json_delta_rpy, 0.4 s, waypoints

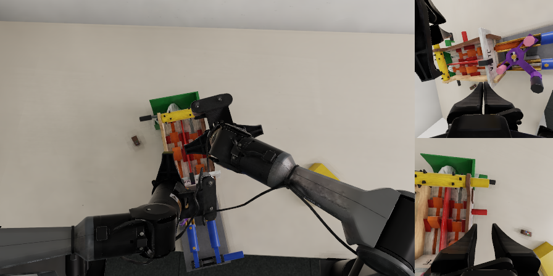R 278 1 163, 44 5 -90, 27 -96 8, 22. L 160 93 181, 54 1 -84, -84 -5 -54, 0. Camera -3 12 840, 38 3 -93, 5 -100 -1

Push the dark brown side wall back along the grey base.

{"right": {"position": {"x": 8.8, "y": 36.3, "z": -17.4}, "rotation": {"roll": 5.5, "pitch": -2.5, "yaw": -1.7}}, "left": {"position": {"x": -22.2, "y": 18.1, "z": -16.2}, "rotation": {"roll": 8.0, "pitch": 0.5, "yaw": -15.2}}}
